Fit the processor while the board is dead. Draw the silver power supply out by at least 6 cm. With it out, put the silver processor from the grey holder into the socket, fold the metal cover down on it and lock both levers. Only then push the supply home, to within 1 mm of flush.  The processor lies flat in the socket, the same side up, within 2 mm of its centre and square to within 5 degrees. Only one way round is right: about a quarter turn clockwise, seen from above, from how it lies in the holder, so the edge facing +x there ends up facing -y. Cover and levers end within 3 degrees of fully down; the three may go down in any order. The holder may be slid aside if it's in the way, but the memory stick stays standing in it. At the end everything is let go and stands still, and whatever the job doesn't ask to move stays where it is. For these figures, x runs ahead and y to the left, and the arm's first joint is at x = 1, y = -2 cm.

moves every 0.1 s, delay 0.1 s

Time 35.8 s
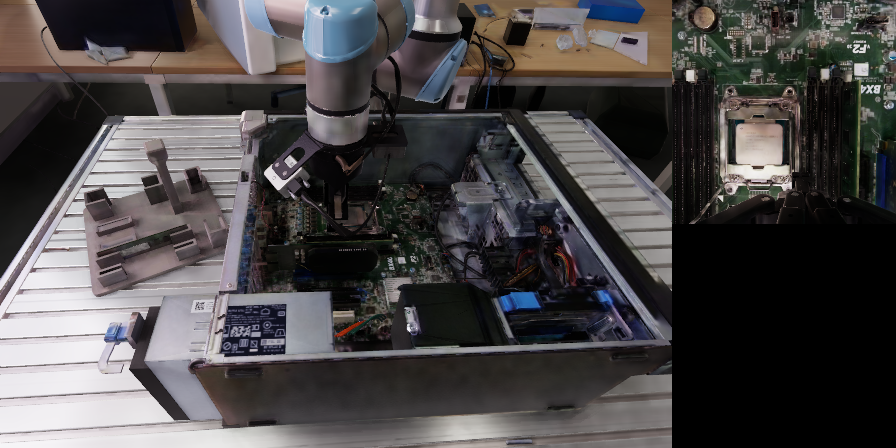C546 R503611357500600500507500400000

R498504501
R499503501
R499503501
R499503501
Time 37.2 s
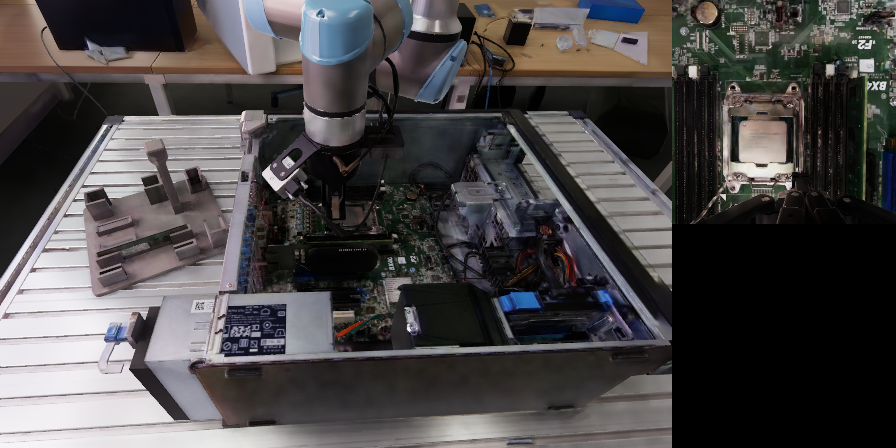C546 R502611358500600500507500400001

R484475511500500500540
R484476514499500500540
R487481515499500500540
R490485514499500500529
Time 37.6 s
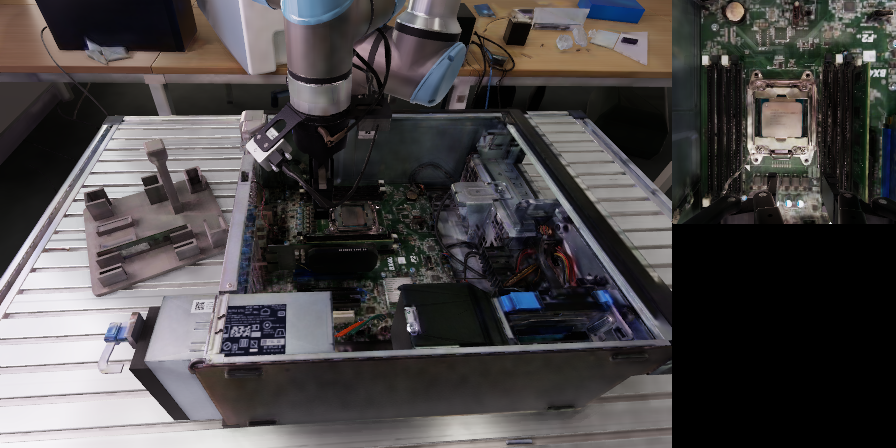C546 R497603362500600500507500400047

R496491509500500500516
R498494506
R505498502
R510500501
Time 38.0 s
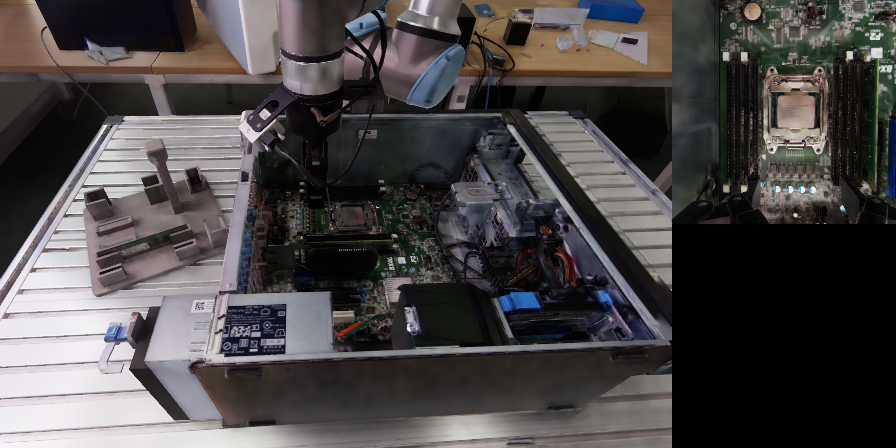C546 R495600365500600500507500400070

R515503501
R515504501
R514504501
R514504501
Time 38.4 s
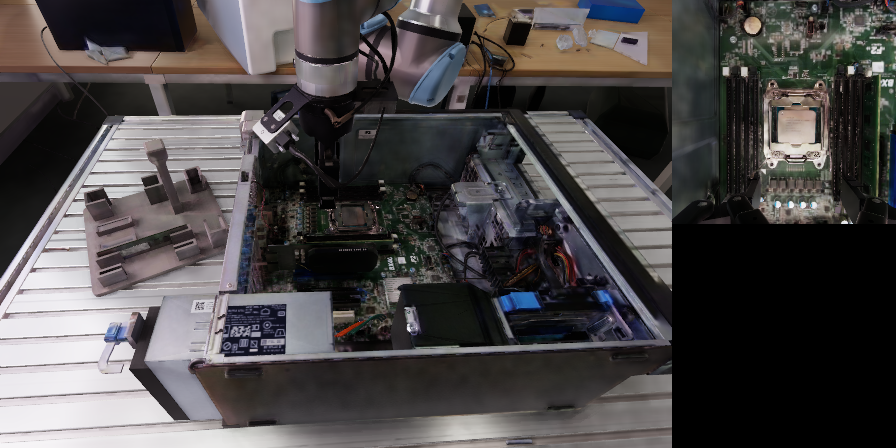C546 R500601366500600500507500400070

R514505501
R514505501
R513506501
R513507501
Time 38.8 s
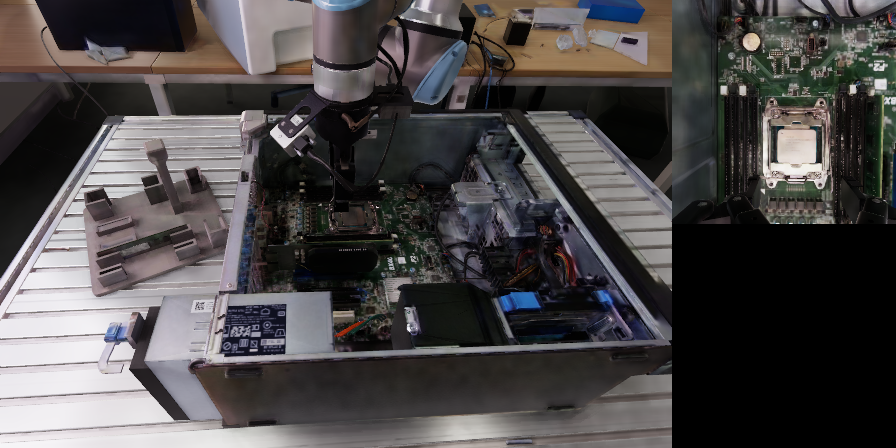C546 R505602366500600500507500400070

R513509501
R512509501
R507506500
R506505500
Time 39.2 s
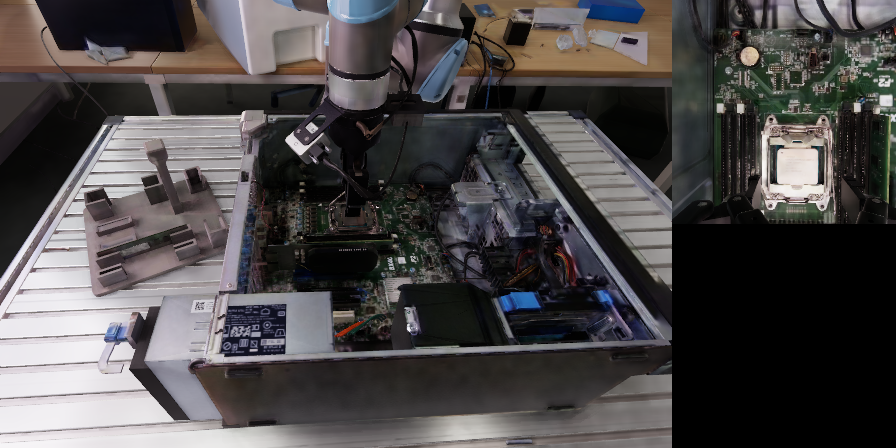C546 R510605366500600500507500400070

R506506500
R507507501
R506507501
R505507501
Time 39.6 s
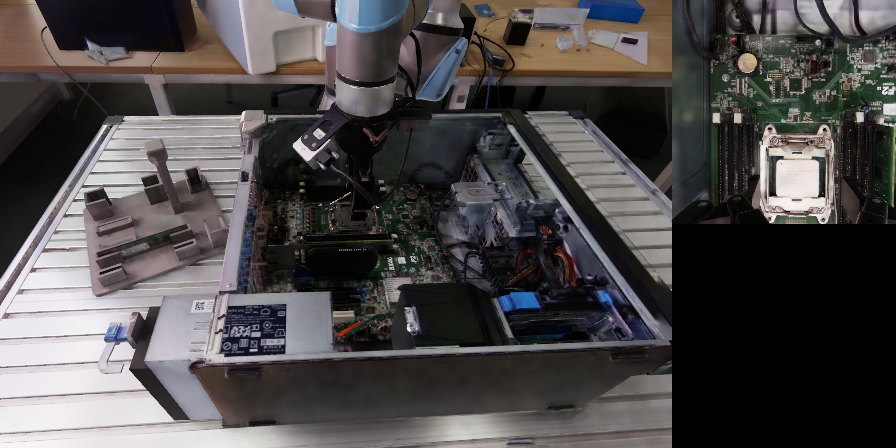C546 R512608366500600500507500400070

R504507500
R504506500
R503505500
R503505500
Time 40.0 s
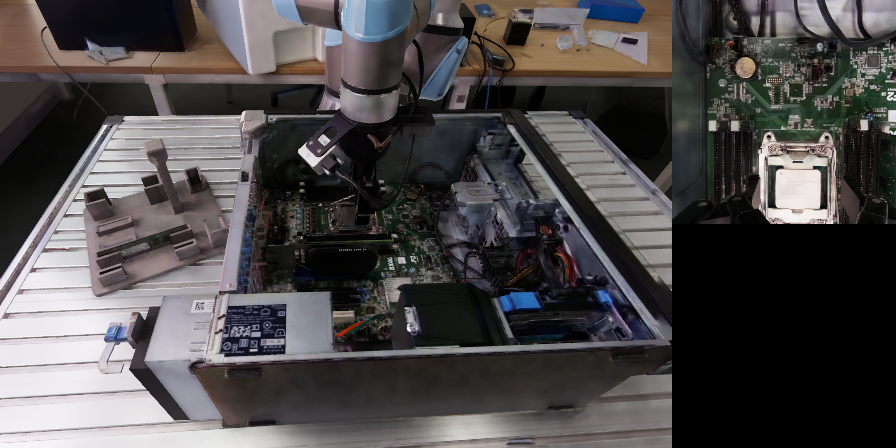C546 R513610367500600500507500400070

R502505500
R502505500
R502504501
R502504501
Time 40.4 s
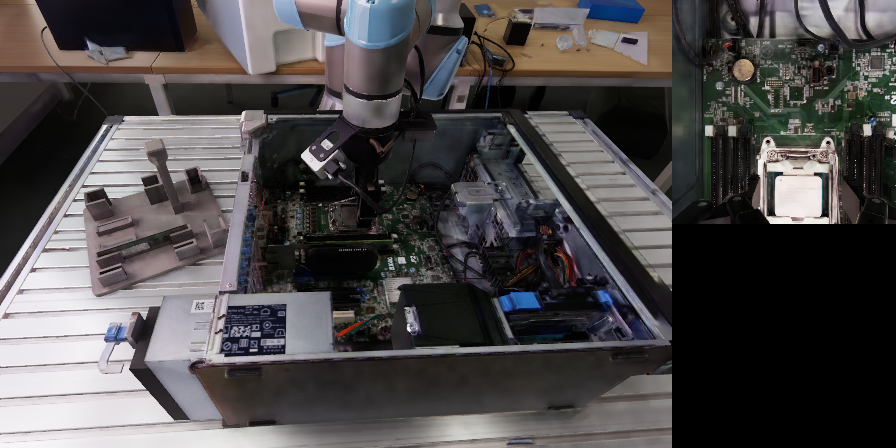C546 R514612367500600500507500400070

R501503500
R501503500
R500502500
R501503500
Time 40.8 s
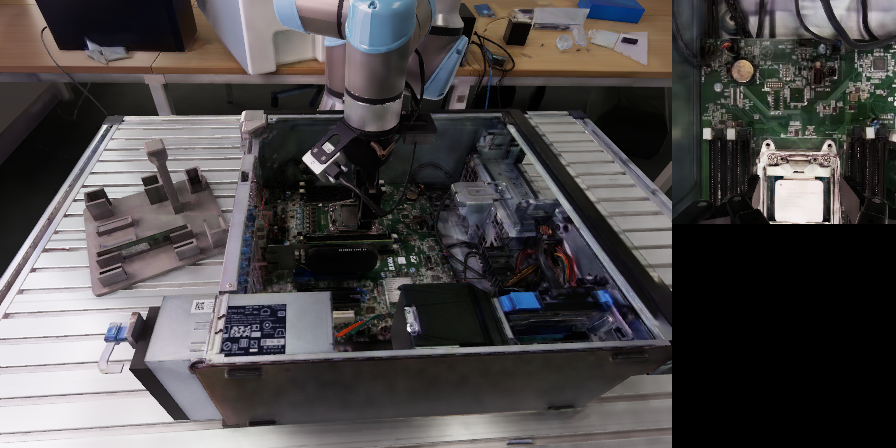C546 R515613367500600500507500400070

R500503500
R500503500
R500503500
R500503500
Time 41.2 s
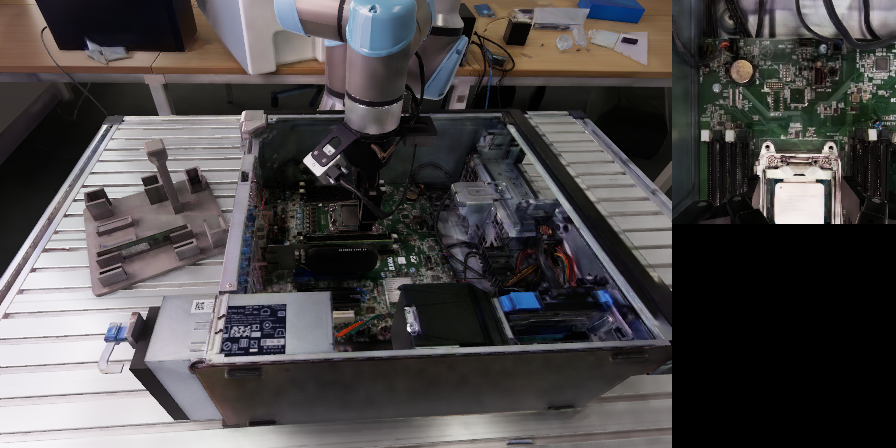C546 R515614367500600500507500400070

R501503500
R501502500
R501503500
R500503500
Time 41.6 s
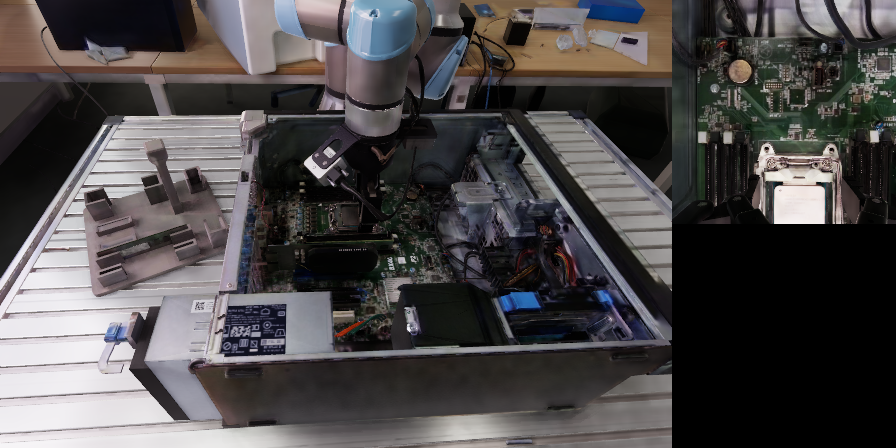C546 R515615367500600500507500400070

hold
hold
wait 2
R500495500
R499490500
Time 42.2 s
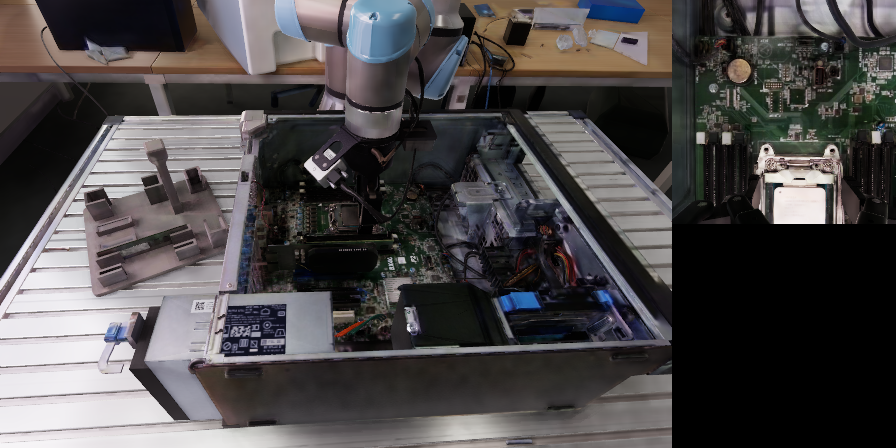C546 R515615367500600500507500400070

R497475498
R495465495
R492450492500500500460
R490443491500500500460
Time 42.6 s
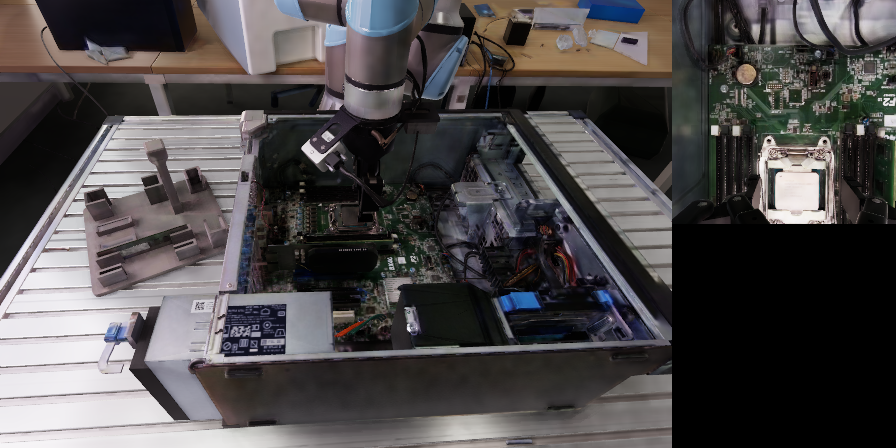C546 R514606366500600500507500400069

R487439489500500500460
R485441489500500500460
R481445486500500500464
R478448483499500500473
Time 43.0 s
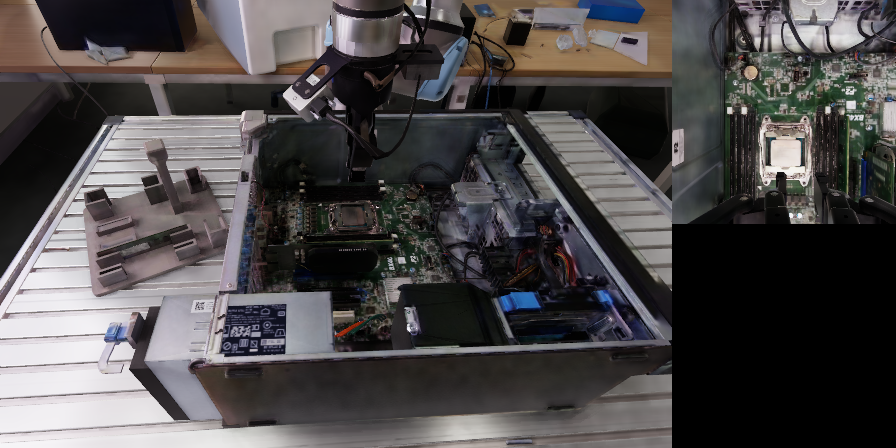C546 R509582362500600501507501400011

R473455480499500500489
R470460478
R480477486
R492490494
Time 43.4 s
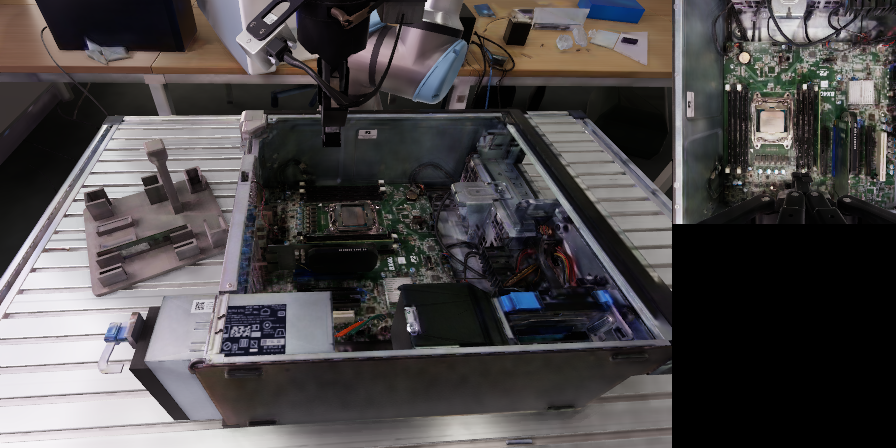C546 R500569355500600500507500400000

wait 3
R496498495
R486493481
R470487460
R455485441
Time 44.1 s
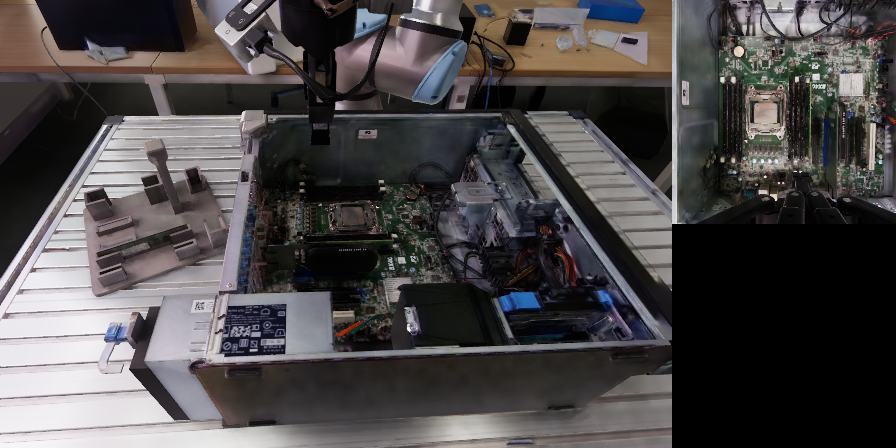C546 R496566350500600500507500400000

R442488427
R433495418
R427504415
R426513419
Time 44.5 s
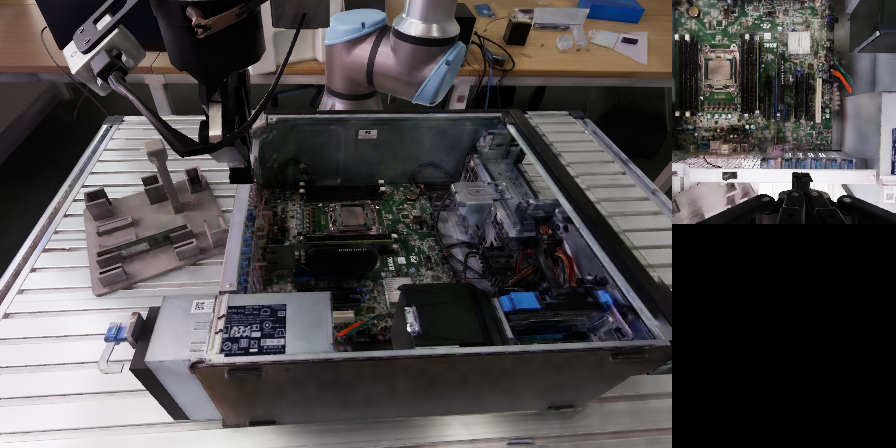C546 R475563324500600500507500400000

R430521426
R438525438
R452524453
R469517471
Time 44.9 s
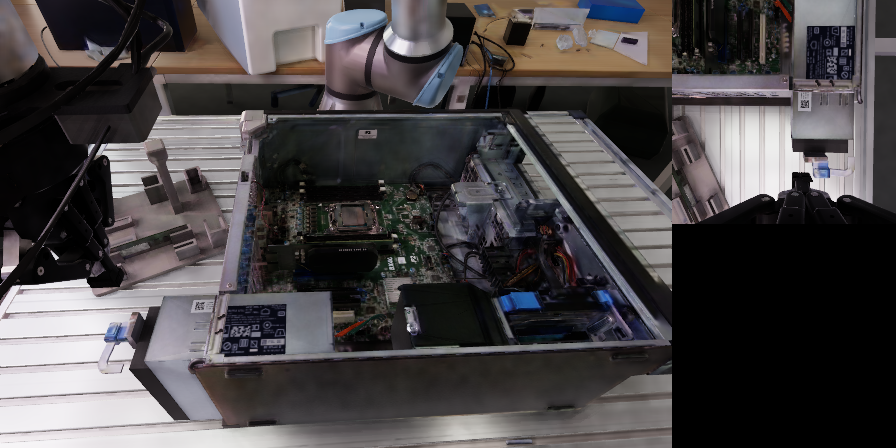C546 R451570297500600500507500400000

R486508487
R496502497
hold
hold
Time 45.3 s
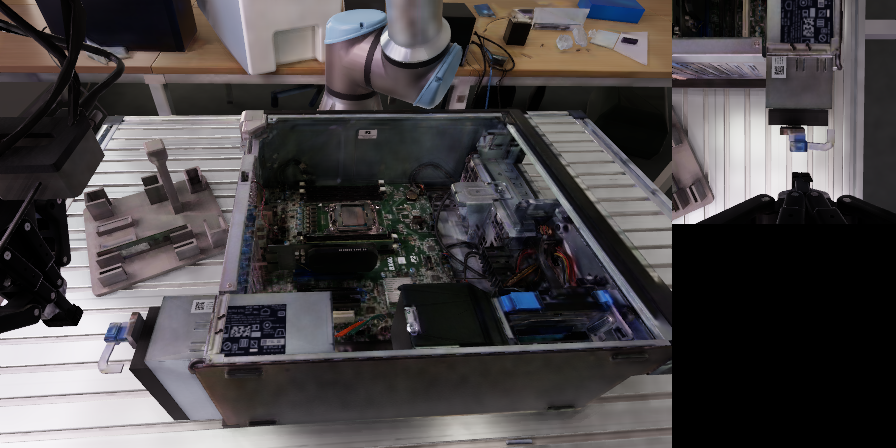C546 R446573292500600500507500400000

hold
R499505499
R499510499
R499515500
R500516501
R501515501
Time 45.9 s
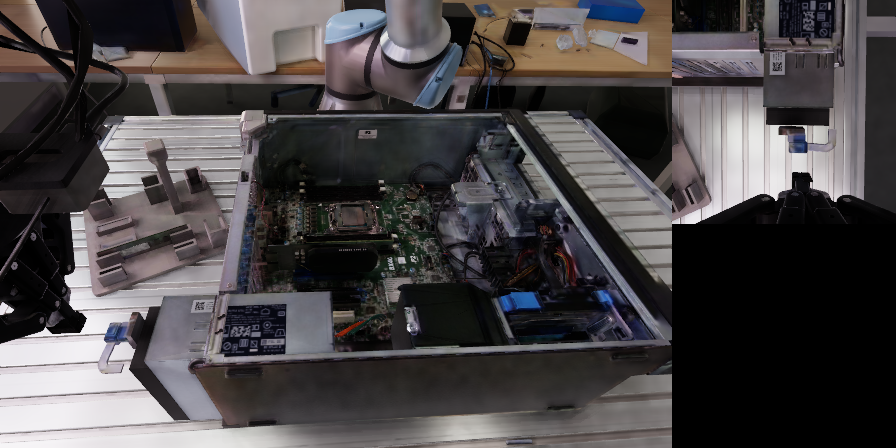C546 R446576292500600500507500400000

R503515500
R506512500
R510510500
R513505501
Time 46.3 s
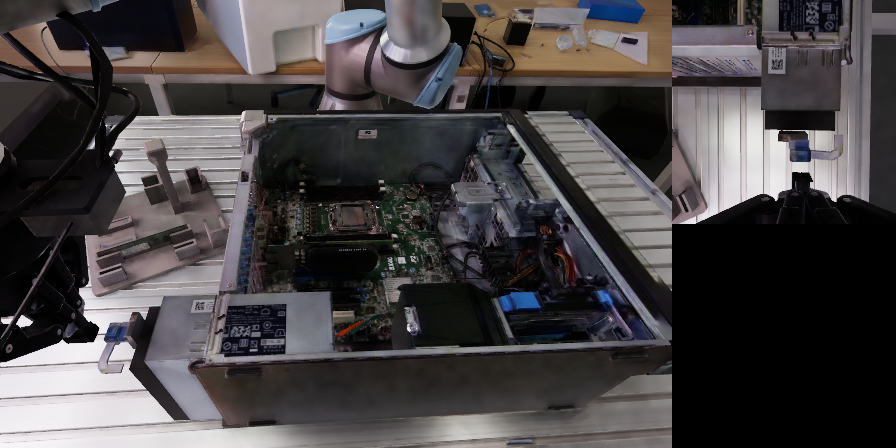C546 R447580292500600500507500400000

R514501501
R515499500
R515499500
R515499500
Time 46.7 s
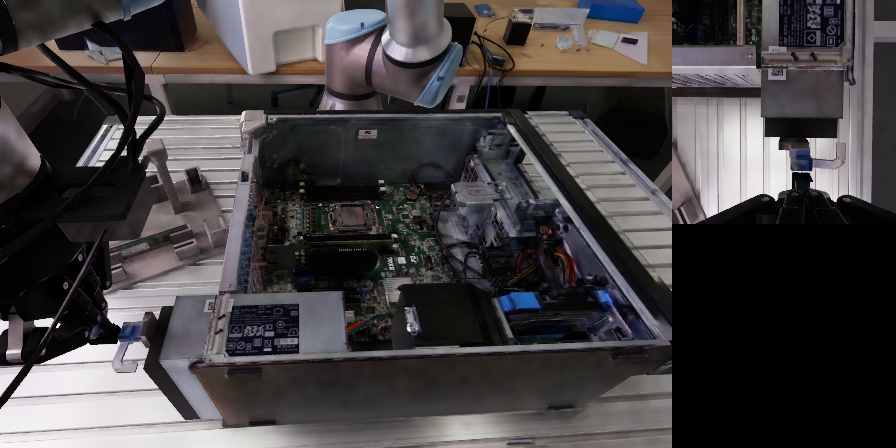C546 R451582293500600500507500400000

R515499501
R510499500
R509499500
R509500500
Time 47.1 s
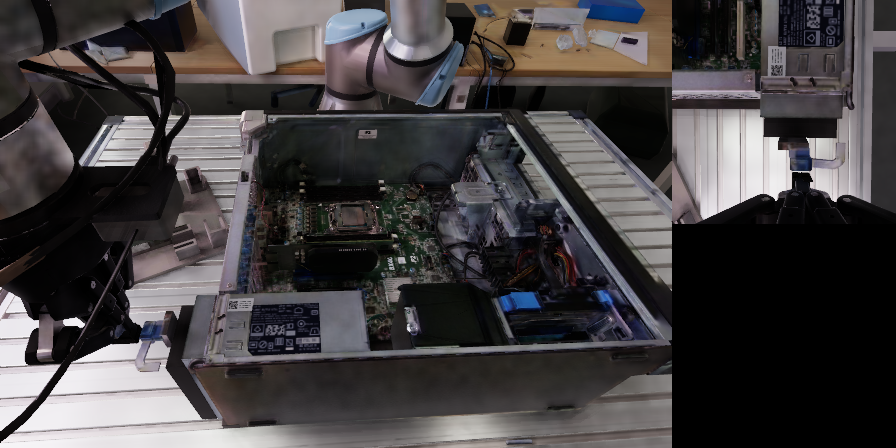C546 R456581293500600500507500400000

R511500500
R510499500
R509499501
R508499501
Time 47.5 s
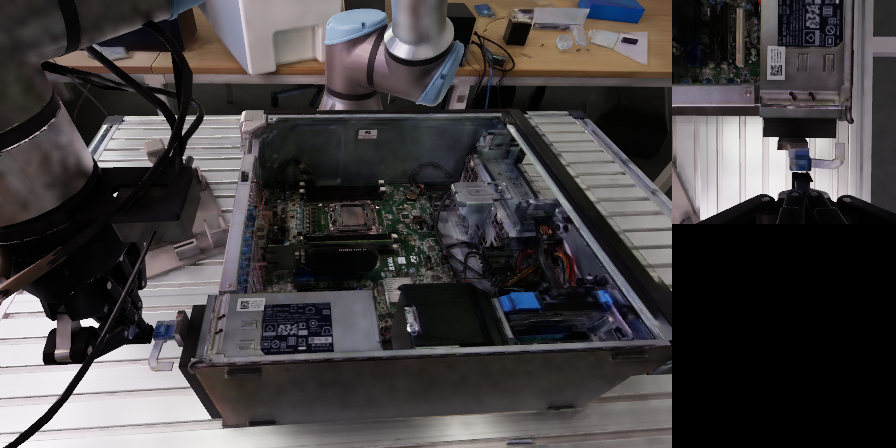C546 R459581293500600500507500400000

R507500500
R507499500
R507499500
R507499500
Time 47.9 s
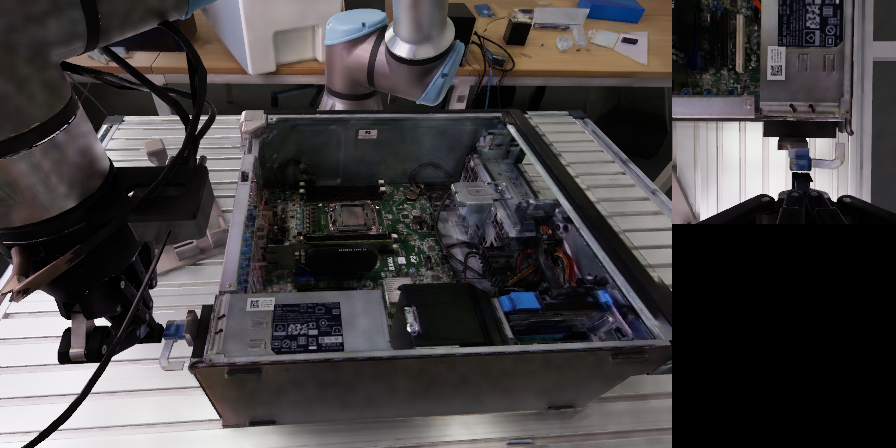C546 R461581293500600500507500400000

R506500500
R505500500
R505499500
R504499500
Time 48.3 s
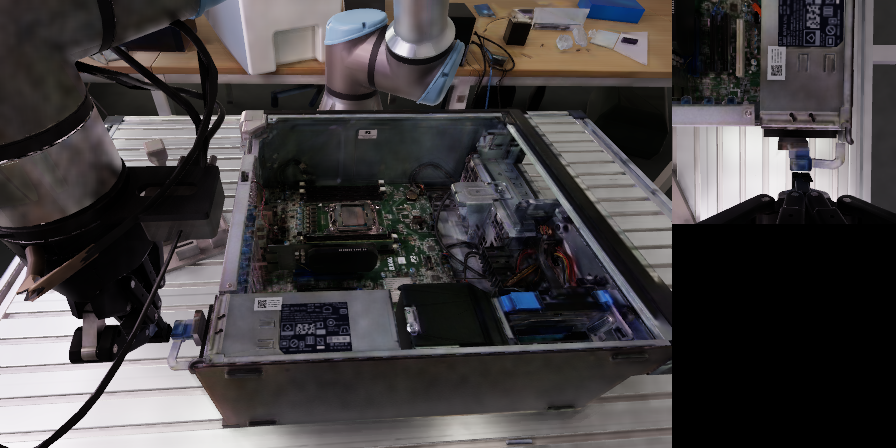C546 R462582293500600500507500400000

R504499500
R504500501
R505500500
R505499500
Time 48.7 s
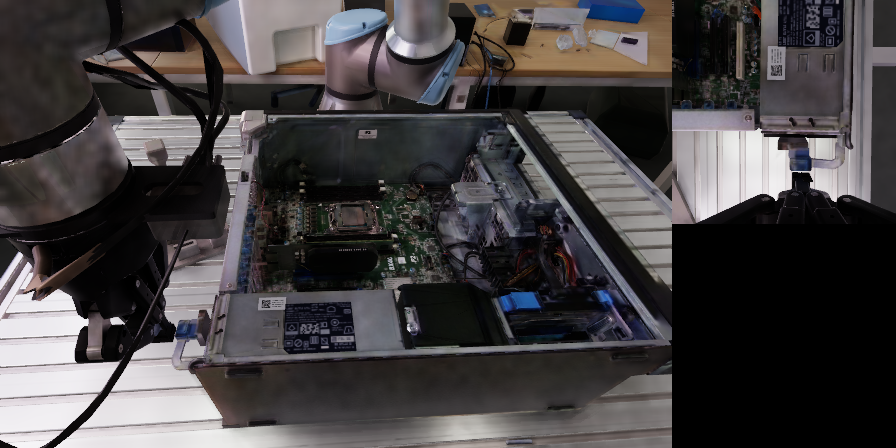C546 R463581293500600500507500400000

R504499500
R504499500
R504500501
R504500500
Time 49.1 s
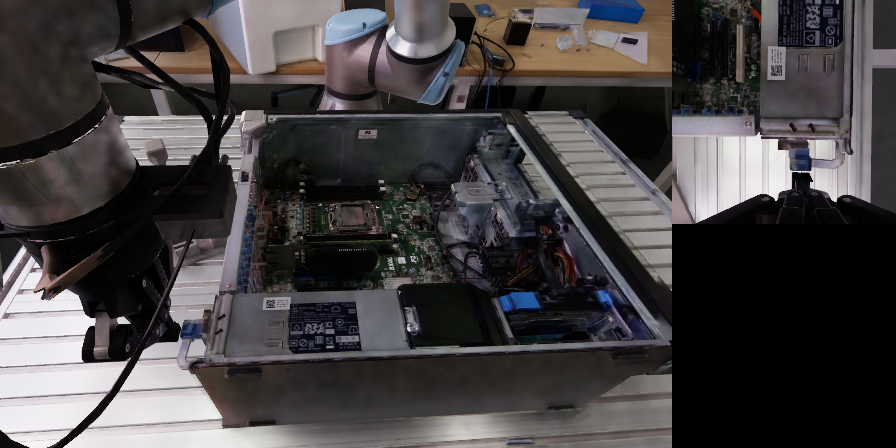C546 R465581293500600500507500400000

R504499500
R504499500
R503499500
R503499500
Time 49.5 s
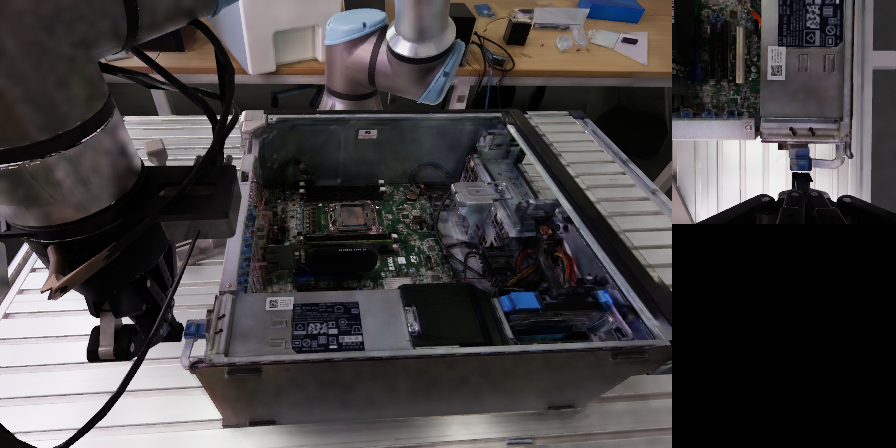C546 R465581294500600500507500400000

R503500500
R503500500
R503500500
R503499500
R503499500
R503500500
R503500500
R501498500
R498496500
R494488499500500500540
R490480499500500500540
R489473499500500501540
R490470500500500501540
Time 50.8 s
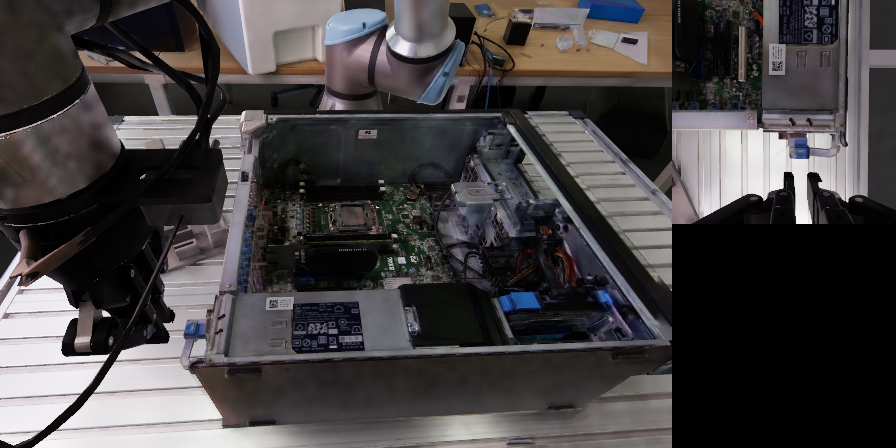C546 R463577293501600500507500400021

R493473499500500500540
R495477500500500500540
R498488499500500500534
R499494500500500500521
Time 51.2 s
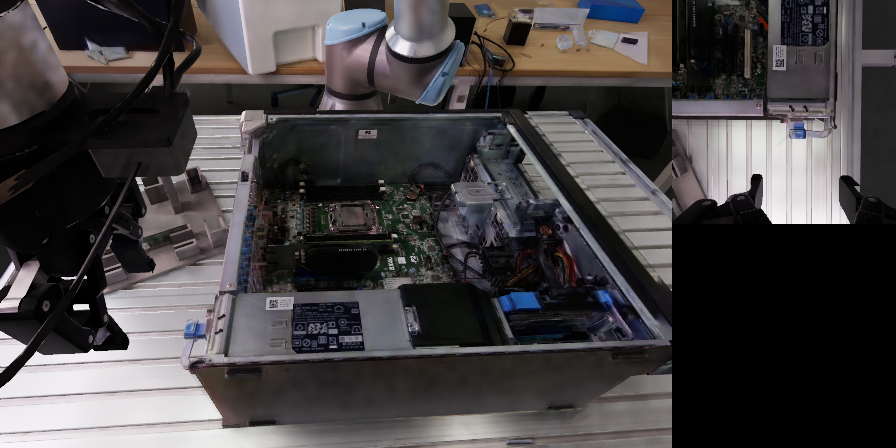C546 R461568293500600500507500400073

R499499500500500500508
R500499500
hold
hold
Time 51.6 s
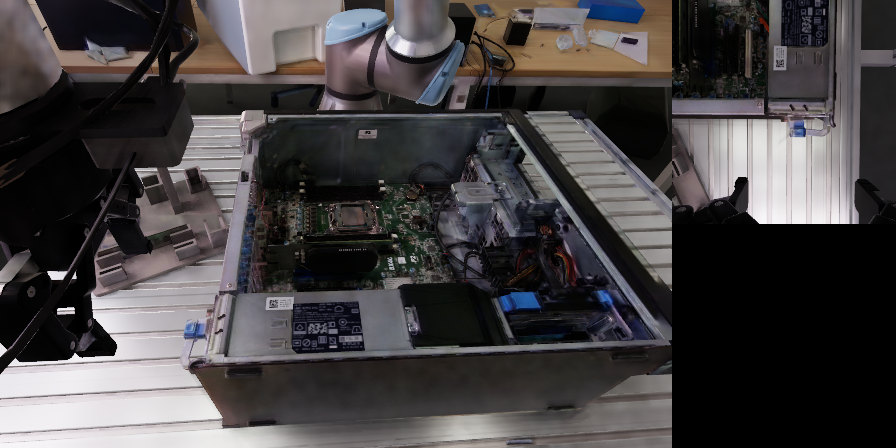C546 R460568293500600500507500400087

hold
hold
hold
hold
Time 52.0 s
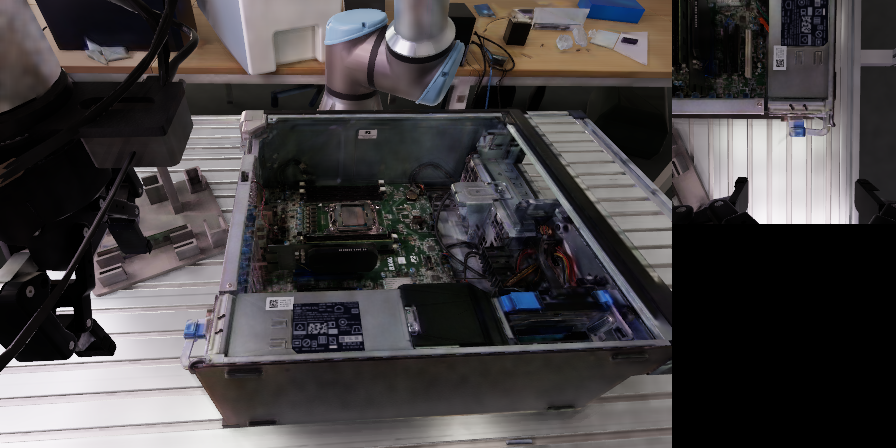C546 R460568293500600500507500400087

hold
hold
hold
hold
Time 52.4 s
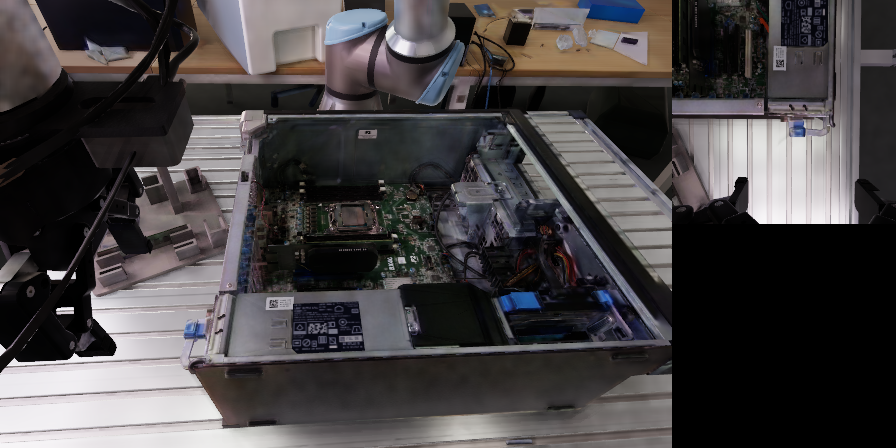C546 R460567293500600500507500400087

hold
hold
hold
hold
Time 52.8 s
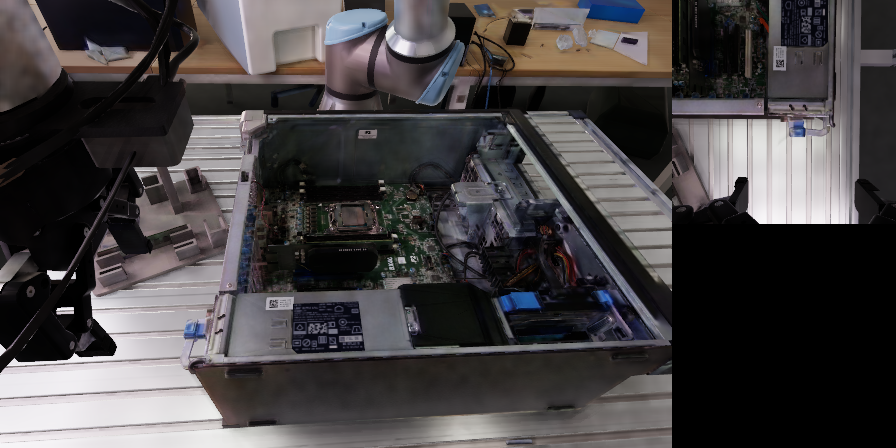C546 R460567293500600500507500400087

done
